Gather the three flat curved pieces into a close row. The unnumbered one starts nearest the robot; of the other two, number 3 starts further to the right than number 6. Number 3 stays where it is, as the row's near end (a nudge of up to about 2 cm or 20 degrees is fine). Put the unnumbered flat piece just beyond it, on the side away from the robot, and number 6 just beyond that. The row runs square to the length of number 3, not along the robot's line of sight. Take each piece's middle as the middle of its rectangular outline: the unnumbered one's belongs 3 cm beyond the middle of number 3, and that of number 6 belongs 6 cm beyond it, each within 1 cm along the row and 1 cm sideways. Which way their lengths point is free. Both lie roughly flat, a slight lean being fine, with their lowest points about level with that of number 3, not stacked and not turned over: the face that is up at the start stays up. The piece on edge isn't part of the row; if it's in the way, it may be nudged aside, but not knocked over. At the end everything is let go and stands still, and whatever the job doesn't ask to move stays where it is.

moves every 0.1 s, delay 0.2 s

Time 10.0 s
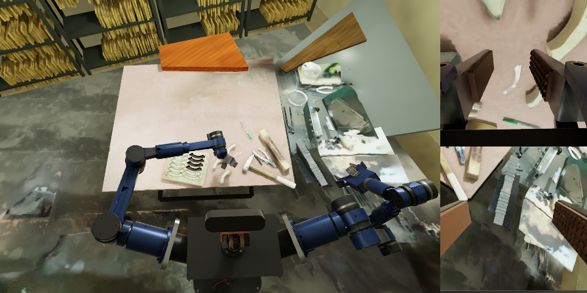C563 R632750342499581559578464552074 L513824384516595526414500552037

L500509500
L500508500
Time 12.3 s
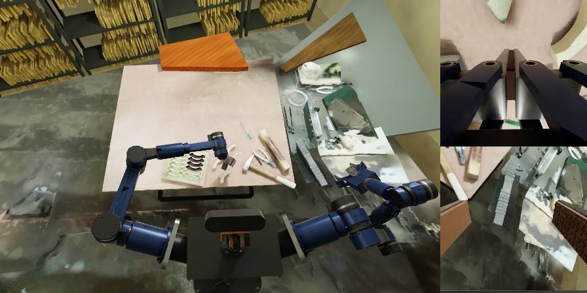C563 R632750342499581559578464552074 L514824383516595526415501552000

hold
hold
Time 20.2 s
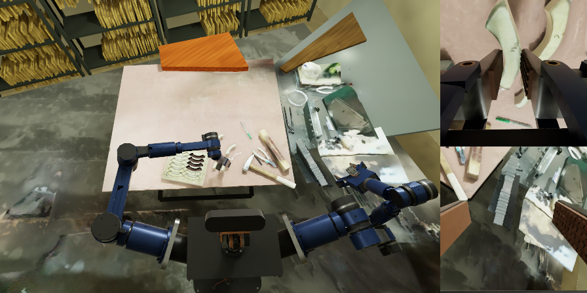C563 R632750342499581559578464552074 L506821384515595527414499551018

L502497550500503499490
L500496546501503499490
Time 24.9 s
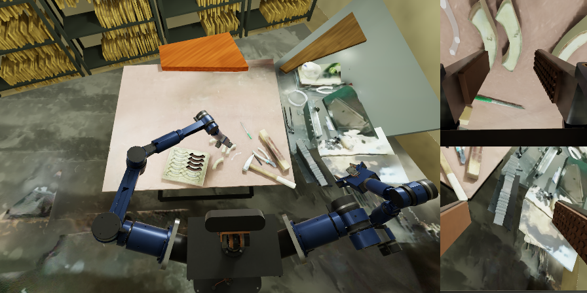C563 R632750342499581559578464552074 L507820414520594527420500560045

L481502465500497501500
L478501462500497500500
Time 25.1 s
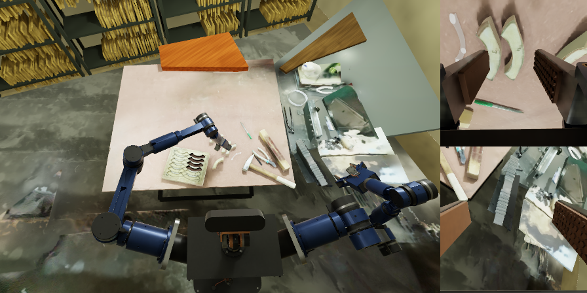C563 R632750342499581559578464552074 L504820408519594527418500557045

L479499464500497499500
L481498468501497500500
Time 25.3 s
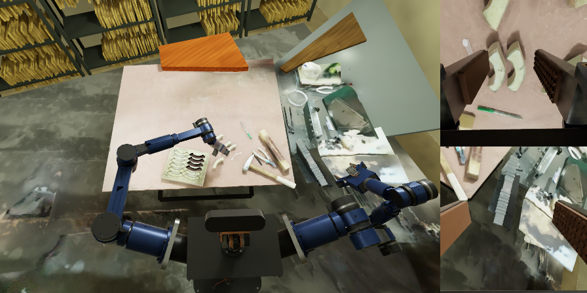C563 R632750342499581559578464552074 L502820402518594528417500555045

L484498472501498500500
L490499482
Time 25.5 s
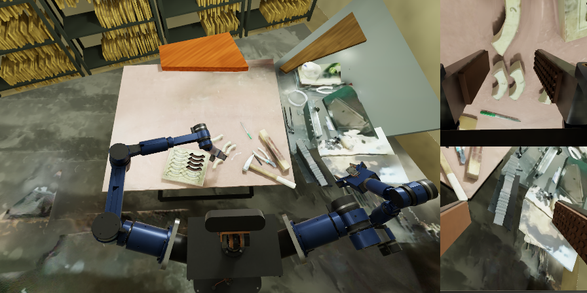C563 R632750342499581559578464552074 L497820392518594529415500553045

L496499494
L499500500
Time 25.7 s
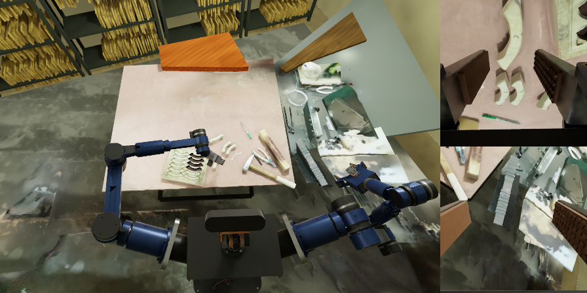C563 R632750342499581559578464552074 L494820386518594529414500552045

hold
hold
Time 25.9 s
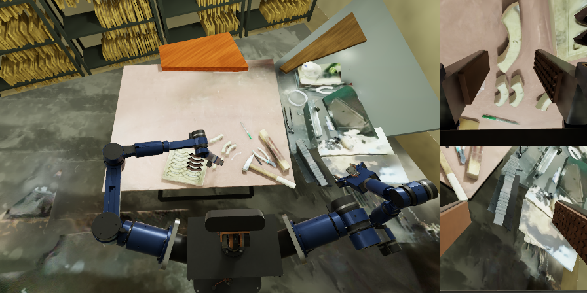C563 R632750342499581559578464552074 L494820386518594529414500552045

hold
L500505499500499499494
L499509499500499499494
L498512498
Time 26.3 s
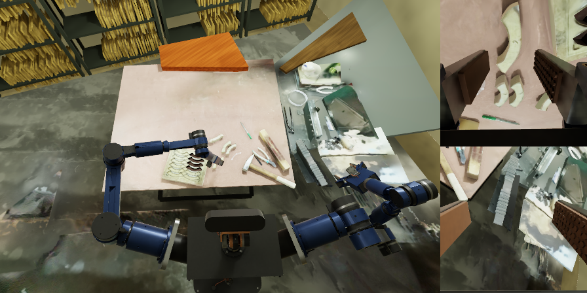C563 R632750342499581559578464552074 L493820386518594529414500551045

L499512499
L500510499
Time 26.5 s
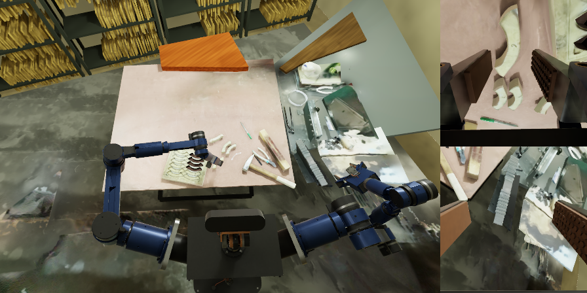C563 R632750342499581559578464552074 L493821386518594530414500551040

L499509500
L500509500
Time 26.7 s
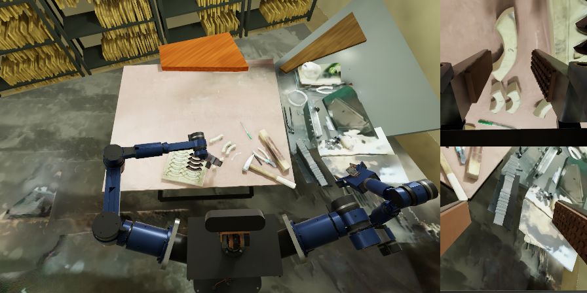C563 R632750342499581559578464552074 L492824386518594530414500550040

L500509500
L500508499
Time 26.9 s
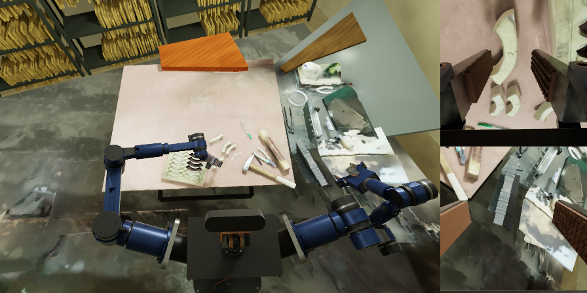C563 R632750342499581559578464552074 L492826386518594530414500550040

L500507499
L500505500
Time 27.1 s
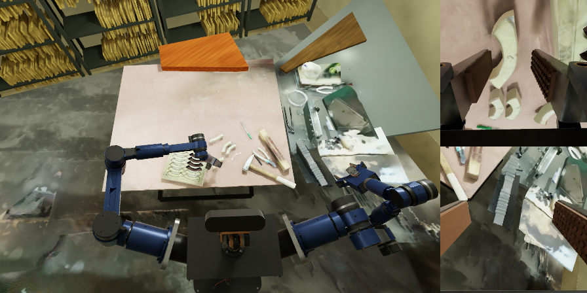C563 R632750342499581559578464552074 L492827386518594530414500550040

L500504500
L500502500499500500461
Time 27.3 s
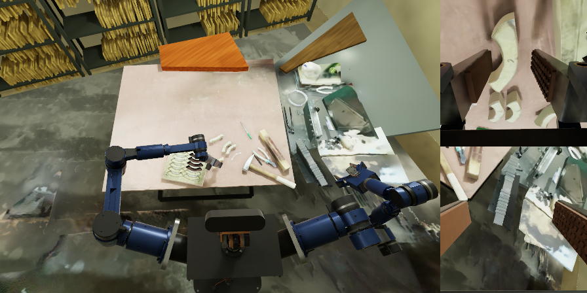C563 R632750342499581559578464552074 L492829386517594530414500550040

L500500500499500500461
L500500500500500500473
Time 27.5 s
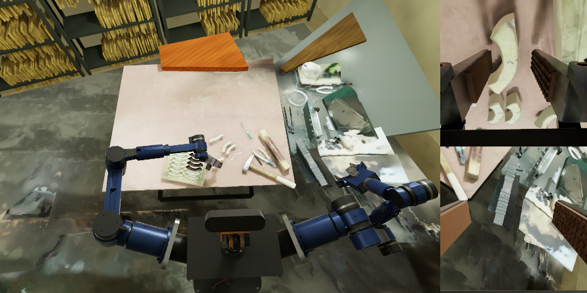C563 R632750342499581559578464552074 L492830386517594529414500550034

L500500500500500500483
L500500500500500500483
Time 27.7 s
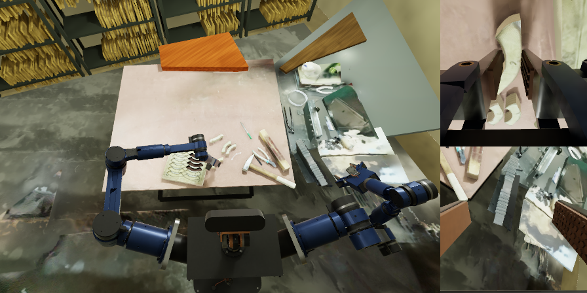C563 R632750342499581559578464552074 L492830386517594529413501550018

L500500500500500500483
L500497500
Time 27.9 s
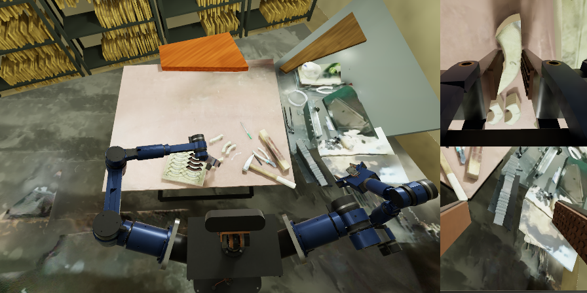C563 R632750342499581559578464552074 L492830386517594529413501550018

L500494500
L500491500
L500489500
L500488501
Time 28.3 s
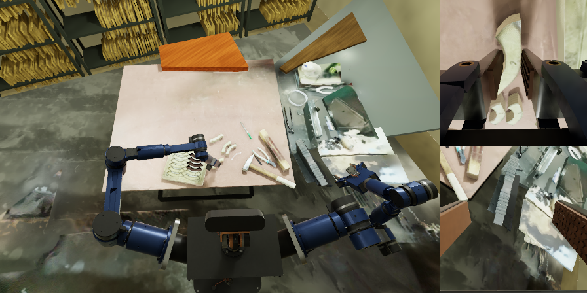C563 R632750342499581559578464552074 L492829385518594529413501550018

L500488501
L500488501
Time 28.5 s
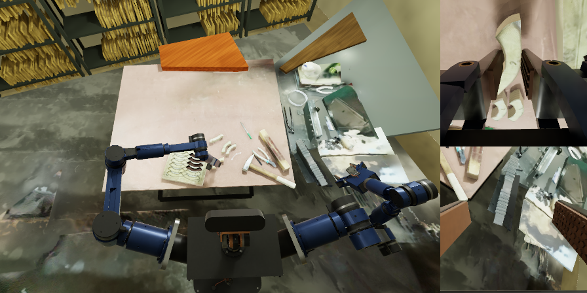C563 R632750342499581559578464552074 L493827385518594528414501550018

L500488500
L500493500
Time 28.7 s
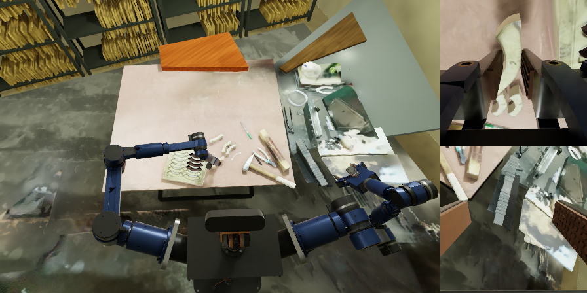C563 R632750342499581559578464552074 L493824385518594528414501550018

hold
hold
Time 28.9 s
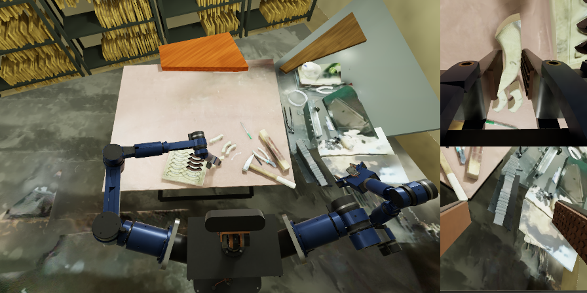C563 R632750342499581559578464552074 L493822385518594528414501550018

hold
L501500505
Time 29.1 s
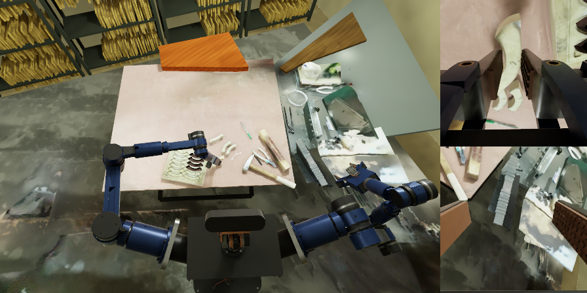C563 R632750342499581559578464552074 L493822385518594528414501550018

L504500516500499501490
L508501530500497501490
L512501539500496500490
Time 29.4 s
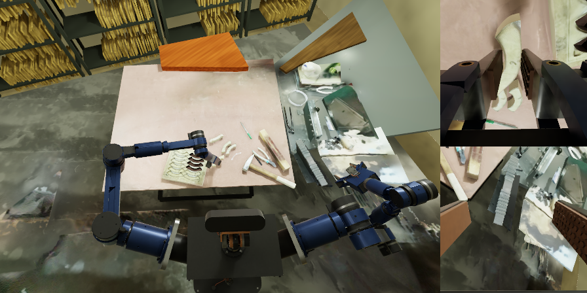C563 R632750342499581559578464552074 L493822385518594528414501550018

L513500542500496500490
L512498545500496500490
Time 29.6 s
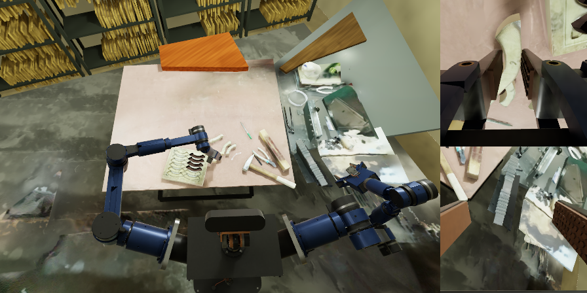C563 R632750342499581559578464552074 L494822395516594529412500548018

L511496543500496500490
L509496536500497500490
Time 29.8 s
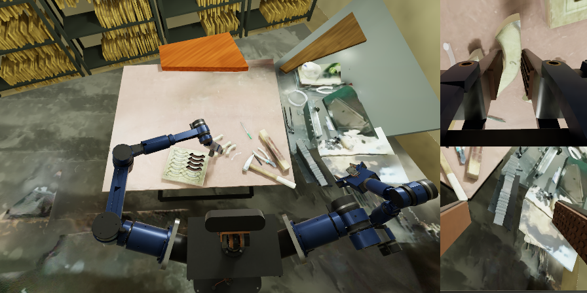C563 R632750342499581559578464552074 L495822405515594530411500545018

L507496526500498499490
L504498516
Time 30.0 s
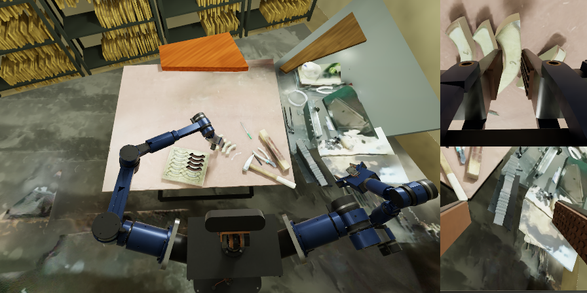C563 R632750342499581559578464552074 L497821414514594530410500543018

L502499506
hold
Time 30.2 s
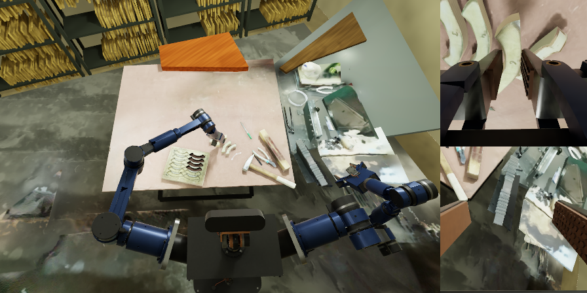C563 R632750342499581559578464552074 L498820419514594530409500542018

hold
hold
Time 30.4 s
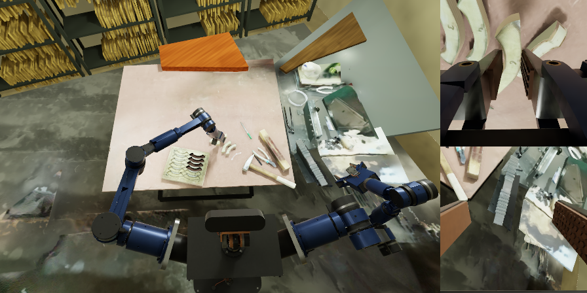C563 R632750342499581559578464552074 L498820420514594530409500541018

hold
L501504500501499500490
L501508500501498500490
L501510499
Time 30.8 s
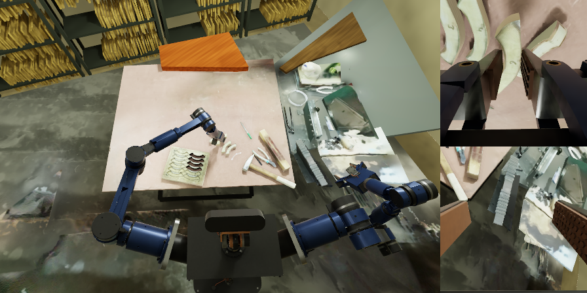C563 R632750342499581559578464552074 L498820420514594531409500541018

L501510499500498500490
L500510500
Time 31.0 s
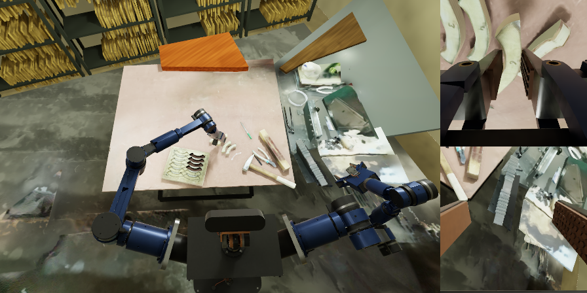C563 R632750342499581559578464552074 L499821420514594532409500540018

L500511500
L500511499
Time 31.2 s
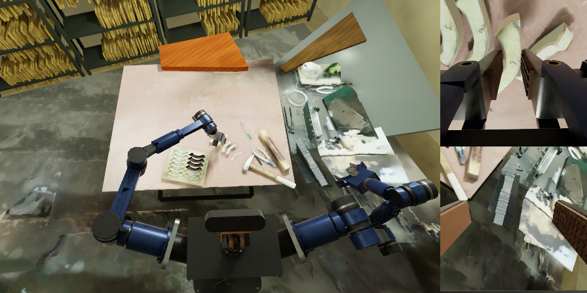C563 R632750342499581559578464552074 L499823420513594532408500539018

L501511498
L502509498
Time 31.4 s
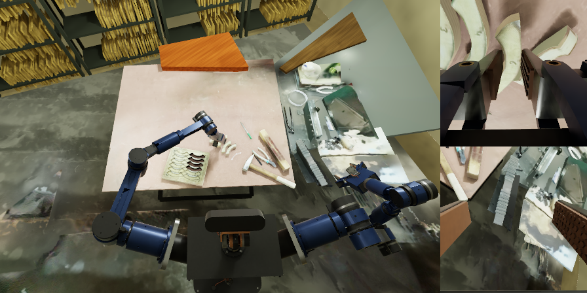C563 R632750342499581559578464552074 L499825420513594532408500539018

L502508498
L502506498
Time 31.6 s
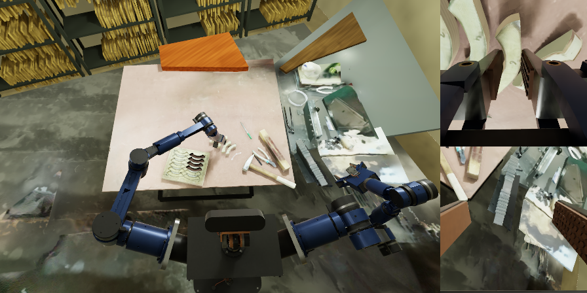C563 R632750342499581559578464552074 L499827420513594532408500539018

L501504498
L500501500500500500514
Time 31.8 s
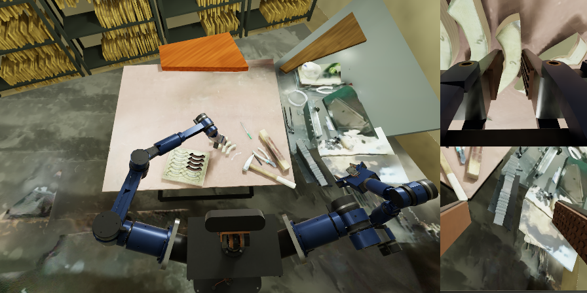C563 R632750342499581559578464552074 L500828420513594532408500539018

L500500500500500500506
hold
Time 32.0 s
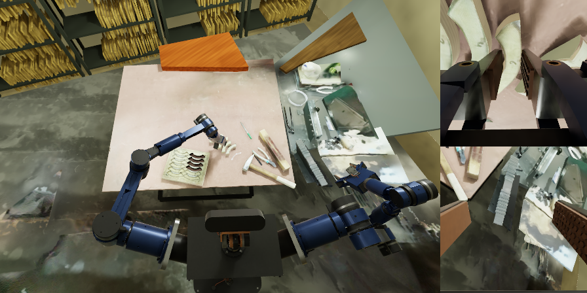C563 R632750342499581559578464552074 L500829419513594532408500539019

hold
hold
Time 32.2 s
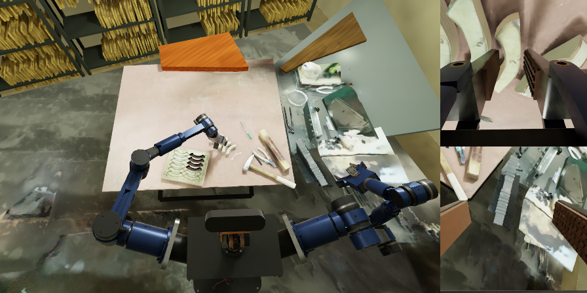C563 R632750342499581559578464552074 L500829419513594532408500539025

hold
L500497500
L500494500
L500491500
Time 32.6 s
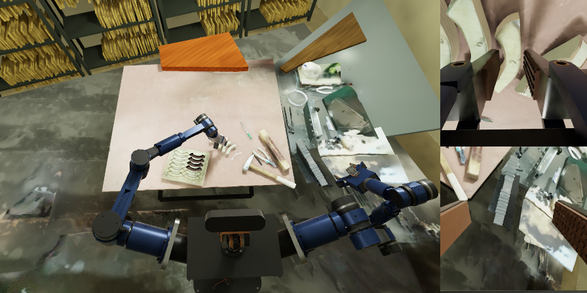C563 R632750342499581559578464552074 L500829419513594532408500539024

L500488500
L500487501500500500540
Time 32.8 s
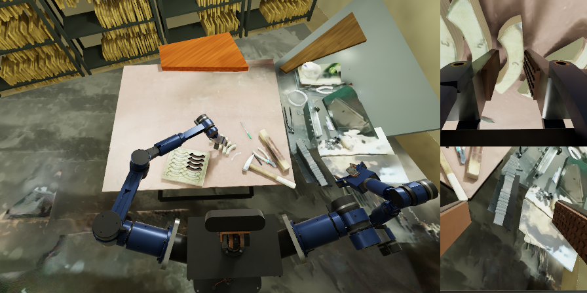C563 R632750342499581559578464552074 L500829418514594532408500539024

L501487501500500500540
L500487500500500500540
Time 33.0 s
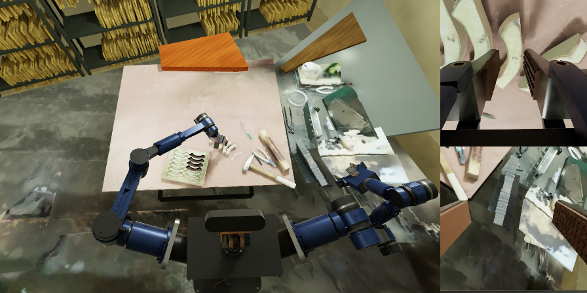C563 R632750342499581559578464552074 L501827418514594531408500539024

L500487500500500500522
L500486501500500500510
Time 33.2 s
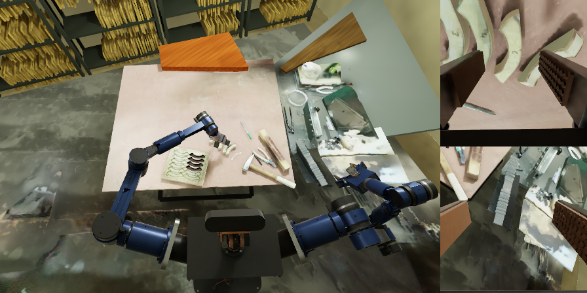C563 R632750342499581559578464552074 L501824418513594531408500539054

L500486500
L500487500
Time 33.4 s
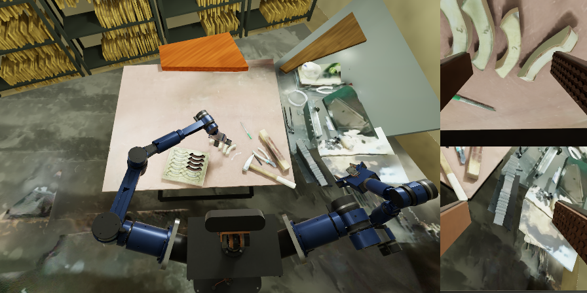C563 R632750342499581559578464552074 L501821418513594531408500539073

L500487500
L500487500
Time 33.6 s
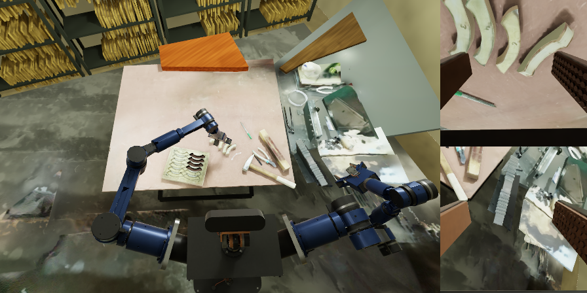C563 R632750342499581559578464552074 L501818418513594531408500540074

L500487501
L500493501
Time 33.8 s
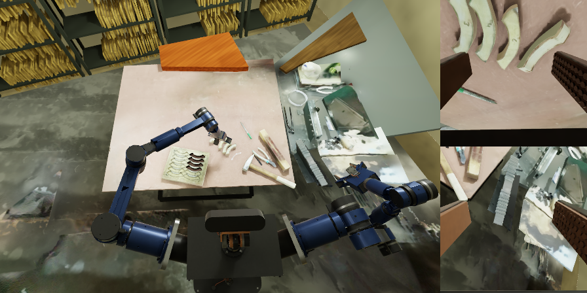C563 R632750342499581559578464552074 L501815418513594531408500540074

L500498501
hold
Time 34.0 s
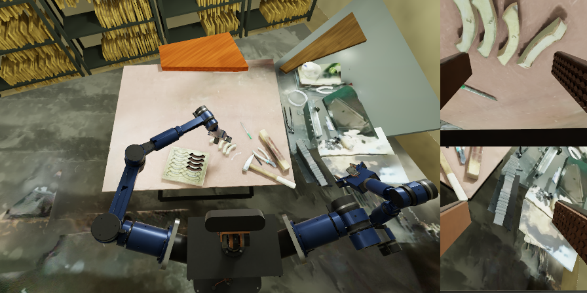C563 R632750342499581559578464552074 L501813418513594531408500539074

hold
hold
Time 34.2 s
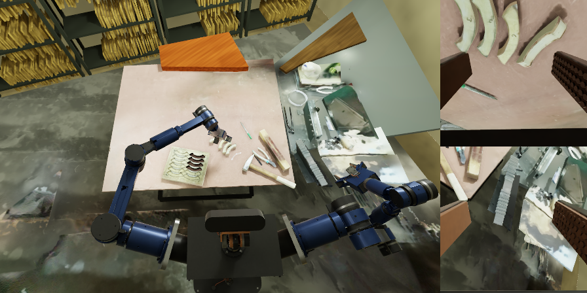C563 R632750342499581559578464552074 L501813418513594531408500539074

hold
hold
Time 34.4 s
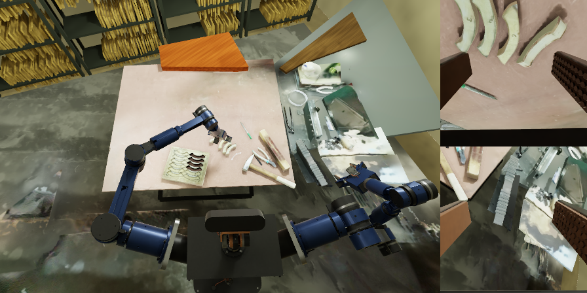C563 R632750342499581559578464552074 L501813418514594531408500539074

hold
hold
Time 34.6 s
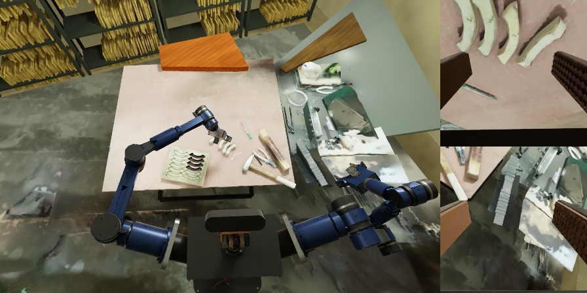C563 R632750342499581559578464552074 L501813418514594531408500539074

hold
hold
